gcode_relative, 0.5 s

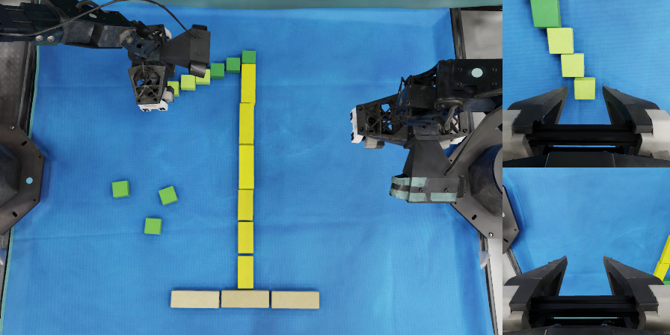R 41 -220 164, 0 -1 -100, 0 100 -1, 47. L 190 152 21, -1 -21 -98, -100 1 0, 47. Camera -158 8 801, 23 -2 -97, 0 -100 2

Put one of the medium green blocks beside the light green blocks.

T1 G91 G1 X0.0 Y0.0 Z0.0 A0.0 B0.0 C0.0 S47.9
T2 G91 G1 X-27.5 Y5.6 Z37.3 A1.3 B-0.4 C-0.1 S47.5
